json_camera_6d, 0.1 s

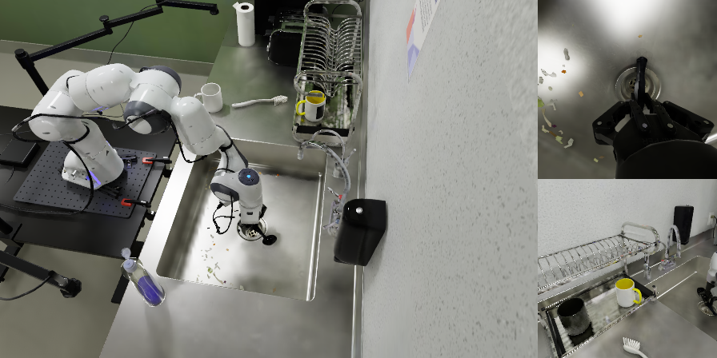R -63 188 1497, 1 57 82, 73 -56 38, 26. Camera 1194, 0 -57 -82
{"arm": {"position": [-0.063, 0.188, 1.497], "rotation": [-0.680, -0.599, 0.423, 0.733, -0.564, 0.381], "gripper": 0.026}}

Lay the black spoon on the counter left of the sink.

{"arm": {"position": [-0.068, 0.116, 1.473], "rotation": [-0.764, -0.530, 0.368, 0.646, -0.628, 0.435], "gripper": 0.000}}
